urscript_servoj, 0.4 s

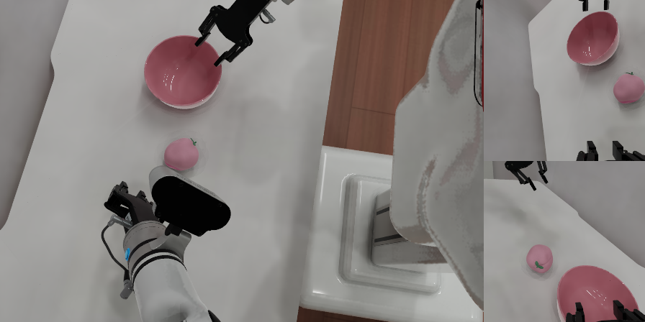R joints 17 64 25 93 -132 -10 -9, 357 -202 125, 58 53 -62, 79 -55 26, 42. L joints -36 -79 -50 -97 123 -39 57, 426 87 177, 46 -49 -74, -76 21 -61, 25. Camera 244 168 792, 4 -25 -97, -99 -16 0
servoj([0.2941, 1.1100, 0.4426, 1.6302, -2.2986, -0.1752, -0.1546]) # right
rq_move(84) # right
servoj([-0.6249, -1.3843, -0.8747, -1.6924, 2.1404, -0.6767, 1.0000]) # left
rq_move(154) # left

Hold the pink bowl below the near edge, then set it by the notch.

servoj([0.4528, 1.0431, 0.3014, 1.6614, -2.2932, -0.1522, -0.0647]) # right
rq_move(87) # right
servoj([-0.7882, -1.3530, -0.8222, -1.6172, 1.9386, -0.7349, 1.1976]) # left
rq_move(158) # left
